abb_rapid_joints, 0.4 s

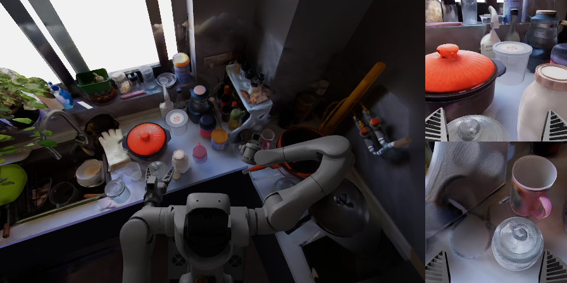R joints 82 -53 -156 -149 148 30 -63, 462 -238 143, 50 -17 -85, -35 -93 -2, 113. L joints 128 -3 -8 -162 -6 18 -6, 337 259 155, 92 -1 -39, 0 -100 1, 119. Camera -156 4 1301, 50 -2 -86, 0 -100 2
T_ROB_R: MoveAbsJ [82.4,-52.8,-155.9,-148.5,147.9,30.2,-63.2], vmax, fine, tool0;
T_ROB_R: g_MoveTo 112.6;
T_ROB_L: MoveAbsJ [127.7,-3.3,-8.1,-162.3,-5.8,17.6,-5.6], vmax, fine, tool0;
T_ROB_L: g_MoveTo 119.4;

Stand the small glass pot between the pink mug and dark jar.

T_ROB_R: MoveAbsJ [85.3,-48.9,-160.8,-149.8,151.7,35.8,-60.0], vmax, fine, tool0;
T_ROB_R: g_MoveTo 113.2;
T_ROB_L: g_MoveTo 119.2;
